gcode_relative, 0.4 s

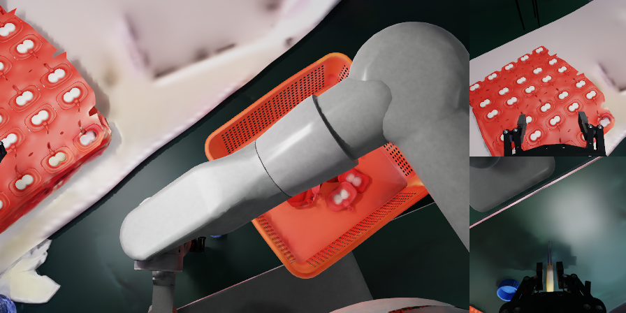R 264 130 12, 0 0 -100, 43 90 0, 18. L 465 324 268, 80 -19 -57, -26 -96 -4, 71. Camera 179 68 989, 19 -8 -98, -38 -92 0

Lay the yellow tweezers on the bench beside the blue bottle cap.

T1 G91 G1 X0.3 Y-0.5 Z88.3 A-0.1 B0.1 C-0.2 S39.7
